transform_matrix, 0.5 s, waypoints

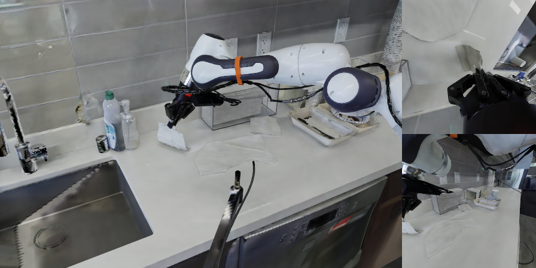R 678 516 108, 5 42 -91, -50 80 34, 9. Camera -394 671 777, 81 -20 -55, -24 -97 0
matrix: -0.866 -0.497 0.050 0.678 -0.433 0.797 0.421 0.516 -0.249 0.343 -0.906 0.108; gripper: 0.009

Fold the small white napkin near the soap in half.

matrix: -0.876 -0.482 -0.010 0.659 -0.423 0.758 0.497 0.534 -0.232 0.440 -0.867 0.152; gripper: 0.000
